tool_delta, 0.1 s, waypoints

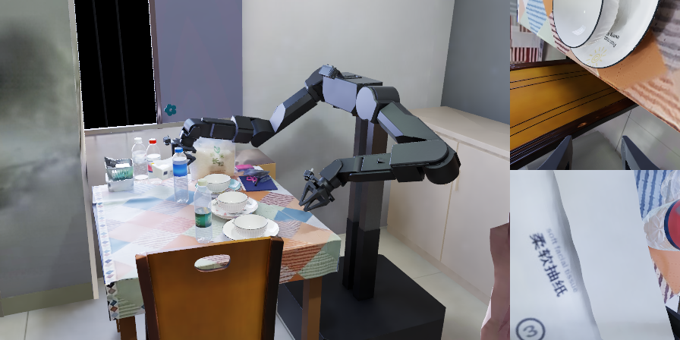R -329 675 1943, -40 92 -2, -48 -19 86, 89. L 166 659 1460, -73 63 -28, 50 76 41, 33. Camera 796, 0 34 94, 100 0 0

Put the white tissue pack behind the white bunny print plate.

R500506494499502501460 L502500499500500498501
